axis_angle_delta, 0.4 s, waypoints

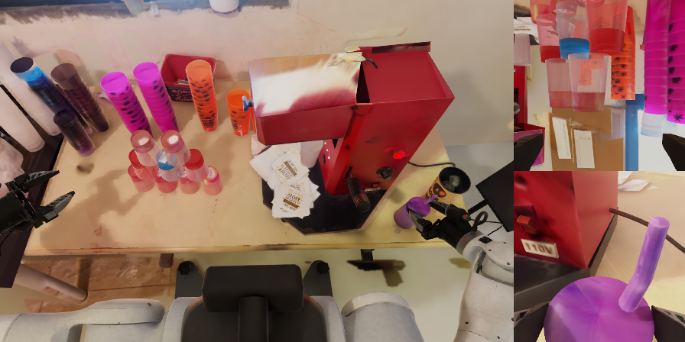R 354 -495 109, 79 35 -50, 41 -91 0, 65. L 355 492 290, 70 -69 -19, 71 71 0, 79. Camera 1 -8 1015, 47 1 -88, 0 -100 -1

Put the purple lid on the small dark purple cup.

right position: 0.0 0.1 -0.9; rotation: 0.44 -0.90 0.03 0.4; gripper: 7.9
left position: 0.0 0.0 0.0; rotation: -0.52 0.56 -0.64 0.1; gripper: 7.9
